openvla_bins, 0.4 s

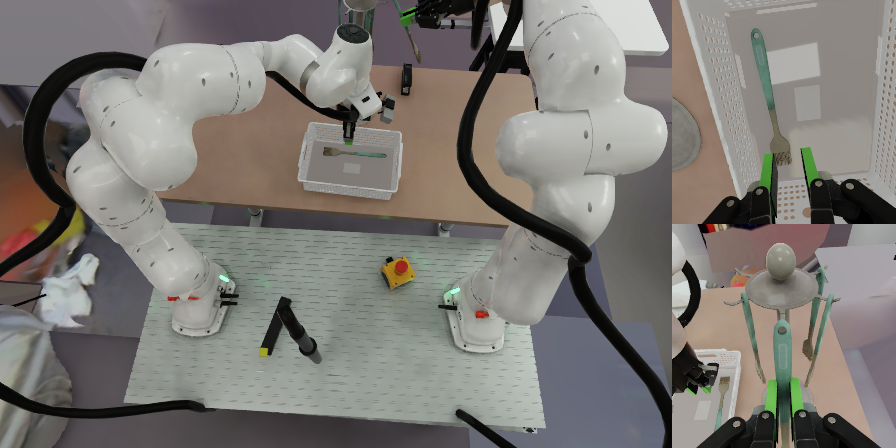R 179 -522 915, -86 9 51, 14 -91 40, 13. L 38 -257 1058, 0 40 91, -9 91 -40, 27. Camera 980, 0 -40 -91

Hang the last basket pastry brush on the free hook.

123 128 131 127 127 129 1 137 138 136 129 128 128 227
